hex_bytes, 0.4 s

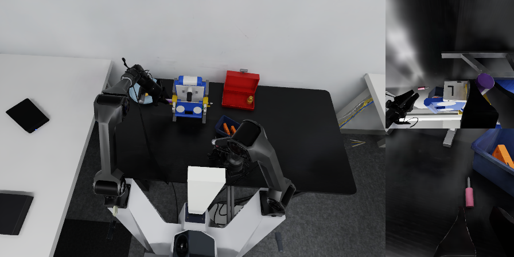R 146 955 393, -12 70 70, 98 -1 18, 37. L -118 878 620, 53 85 -1, 7 -3 100, 20. Camera 988, 2 89 46, 100 -2 0

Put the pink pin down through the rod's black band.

82580894C7D1816834BC38008008008037F7805E9C
